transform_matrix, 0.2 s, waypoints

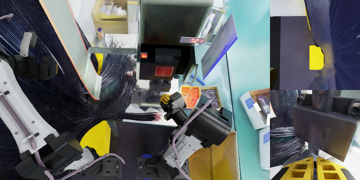R 280 -139 143, 82 56 -12, 57 -82 3, 2. L 273 294 385, 48 0 -88, -2 -100 -1, 94. Camera -26 -29 898, 41 2 -91, 3 -100 0
right matrix: 0.082 0.570 0.817 0.280 0.094 -0.821 0.563 -0.139 0.992 0.030 -0.121 0.143; gripper: 0.002
left matrix: 0.879 -0.020 0.476 0.273 -0.020 -1.000 -0.005 0.294 0.476 -0.005 -0.880 0.385; gripper: 0.094

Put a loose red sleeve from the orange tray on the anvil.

right matrix: 0.125 0.567 0.814 0.280 0.057 -0.823 0.565 -0.137 0.990 -0.024 -0.135 0.135; gripper: 0.000
left matrix: 0.879 -0.021 0.476 0.273 -0.021 -1.000 -0.005 0.294 0.476 -0.005 -0.879 0.385
